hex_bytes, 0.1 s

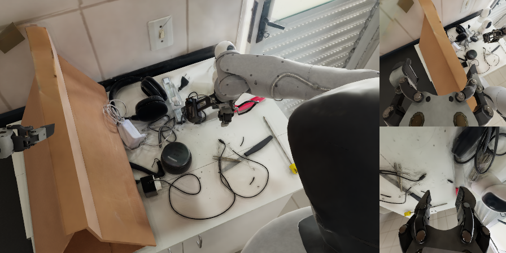R 106 881 623, -2 99 13, -15 -13 98, 60. L -332 541 361, 3 61 79, 100 1 -4, 121. Camera 956, 0 83 55, 100 0 0

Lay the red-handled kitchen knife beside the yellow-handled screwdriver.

75F85F81F7F27AD792928800800800800800800000
